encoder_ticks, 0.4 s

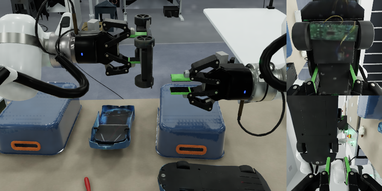R joints -15 4 25 -132 97 97 -45, 478 -64 258, 1 100 0, -1 0 -100, 30. L joints -17 15 4 -109 -98 99 38, 573 6 310, -2 -100 0, 0 0 100, 62. Camera -85 34 571, 86 -3 -52, -4 -100 0
1879,2099,2336,547,3152,3156,1541,30,1850,2221,2094,803,929,3175,2476,62

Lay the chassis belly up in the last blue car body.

1901,2097,2356,551,3190,3194,1534,30,1850,2221,2094,803,929,3175,2476,21
